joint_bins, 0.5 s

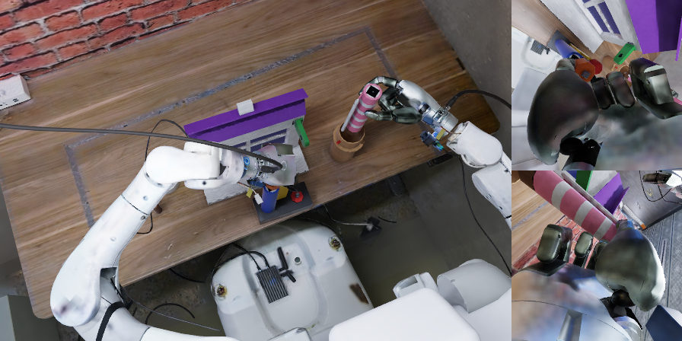R joints -96 -46 31 -121 43 9 20, 437 -261 356, 23 96 19, -97 22 6, 34, tips 42 -140 240, 41 -189 243, 32 -140 150, 53 -143 142, 67 -149 120. L joints -19 54 69 -118 18 -51 -41, 375 4 293, 15 4 -99, -4 -100 -5, 39, tips -9 142 240, -8 193 238, 4 149 142, 22 153 132, 41 163 118. Camera 101 162 1357, 28 -12 -95, -39 -92 0

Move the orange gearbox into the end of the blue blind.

125 132 129 125 123 126 119 0 128 128 128 128 128 128 128 128 128 128 128 128 128 128 128 128 128 128 128 128 128 128 0 128 128 128 128 128 128 128 128 128 128 128 128 128 128 128
